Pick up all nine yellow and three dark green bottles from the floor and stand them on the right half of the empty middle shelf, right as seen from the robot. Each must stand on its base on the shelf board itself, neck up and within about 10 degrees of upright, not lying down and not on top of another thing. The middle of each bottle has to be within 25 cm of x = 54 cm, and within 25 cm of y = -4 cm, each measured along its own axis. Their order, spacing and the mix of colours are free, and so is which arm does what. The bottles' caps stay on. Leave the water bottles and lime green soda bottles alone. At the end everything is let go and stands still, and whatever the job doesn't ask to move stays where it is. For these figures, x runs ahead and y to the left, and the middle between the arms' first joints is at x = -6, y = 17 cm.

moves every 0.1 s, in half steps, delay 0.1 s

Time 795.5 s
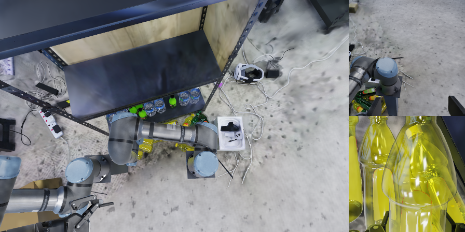C575 R429887301526596510529482594067 L464637211577563507514494401087

R549292486508506512490
R559284488510508512490
R568282491512508514490
R574282494512510514490
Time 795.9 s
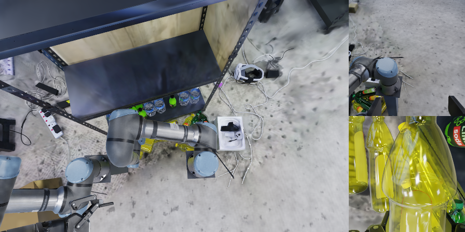C575 R434863299523597512532481593067 L464637211577563507514494401087

R578282497513510516490
R581282500513510518490
R585284502515510519490
R586286505515510519490
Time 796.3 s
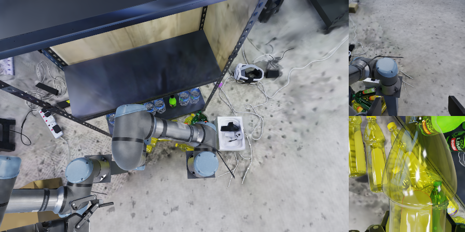C575 R443837299518597517537478590067 L464637211577563507514494401087

R590288507515512521490
R594290510515512521490
R595294514517512521490
R594300518516512523490
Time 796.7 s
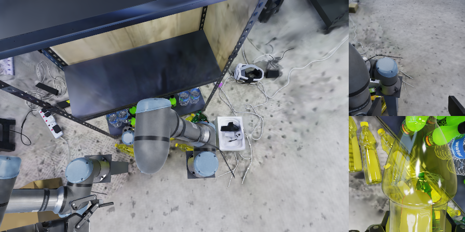C575 R453811300511597522543476587067 L464637211577563507514494401087

R594310522516512523490
R591318526516514523490
R590326532516514523490
R587332535516514523490
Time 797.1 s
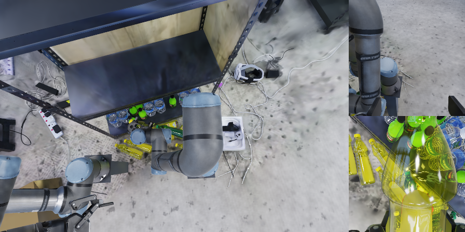C575 R464787302503596528550474583067 L464637211577563507514494401087

R588334543518516525490
R589336550518516525490
R595332563522520528490
R599328574523522530490
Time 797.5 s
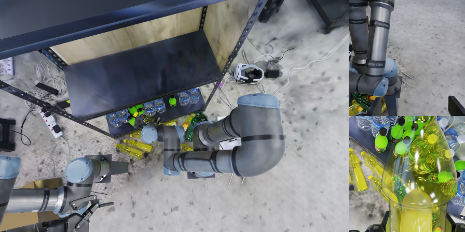C575 R474767307496594535557474578067 L464637211577563507514494401087

R605326587525524531490
R607324597527526533490
R610326606529528533490
R611328612531530534490
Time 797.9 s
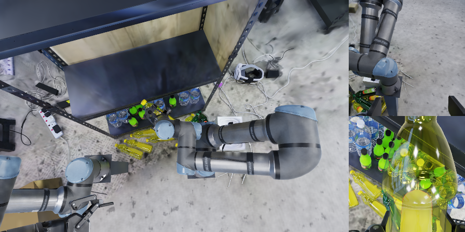C575 R486746317488588545568474569067 L464637211577563507514494401087

R614332619533532534490
R615334623535534534490
R616340629539538535490
R617344636543540536490
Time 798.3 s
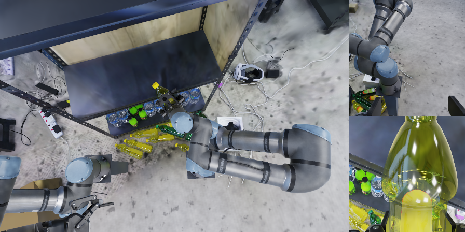C575 R499727331483580558579476556067 L464637211577563507514494401087

R617354646547544536490
R620364654549546537490
R616386664550548537490
R615404672553548535490
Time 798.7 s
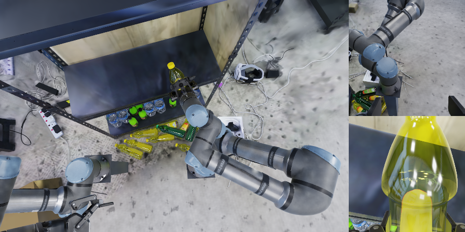C575 R512709349484565574591481537067 L464637211577563507514494401087

R606430672551546533490
R601454669550544531490
R589476665546540526490
R582492662542536525490
